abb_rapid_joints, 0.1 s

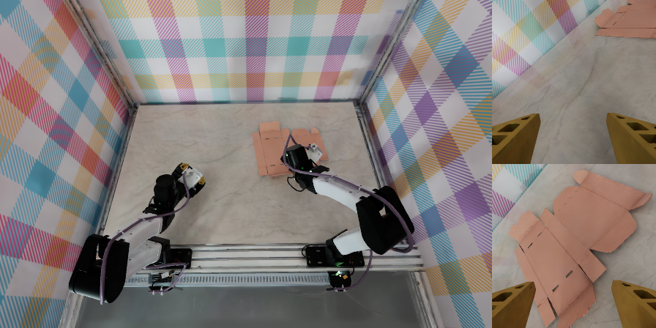R joints 29 81 42 -9 24 63, 346 -196 101, 71 -8 -70, -50 -75 -43, 74. L joints -14 60 9 29 7 32, 298 207 110, 85 -35 -38, -51 -74 -45, 66. Camera -162 0 963, 50 0 -86, -1 -100 -1
T_ROB_R: MoveAbsJ [28.6,81.5,41.5,-9.1,24.2,62.7], vmax, fine, tool0;
T_ROB_R: g_MoveTo 74.2;
T_ROB_L: MoveAbsJ [-14.4,60.3,9.4,28.9,7.4,31.8], vmax, fine, tool0;
T_ROB_L: g_MoveTo 65.6;

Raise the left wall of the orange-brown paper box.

T_ROB_R: MoveAbsJ [31.3,84.7,48.5,-21.3,24.4,81.1], vmax, fine, tool0;
T_ROB_R: g_MoveTo 68.3;
T_ROB_L: MoveAbsJ [-17.8,52.4,8.0,21.9,11.0,44.0], vmax, fine, tool0;
T_ROB_L: g_MoveTo 58.6;
